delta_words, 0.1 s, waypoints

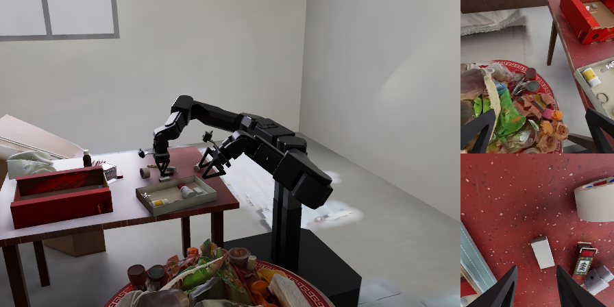R -323 729 1772, -2 100 1, -30 -1 95, 43. L -94 547 1322, -78 61 -15, -19 0 98, 99. Base. Camera 803, 0 34 94, 100 0 0

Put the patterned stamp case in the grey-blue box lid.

R left 2 down 10 away 35 tipnear 1 cw 2 tipright 1 open 2 L right 0 tipaway 0 B500500499
